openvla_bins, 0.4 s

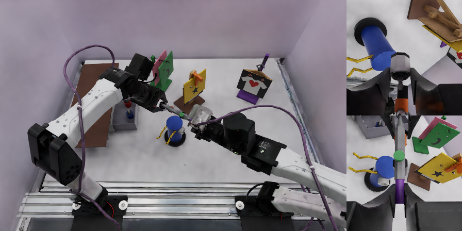R 69 18 695, -72 -38 58, 47 -88 0, 13. L -44 -41 774, 30 16 94, 47 -88 0, 31. Camera 827, -3 -54 -84

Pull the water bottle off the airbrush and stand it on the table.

128 128 128 128 128 128 0 120 124 132 129 126 126 0
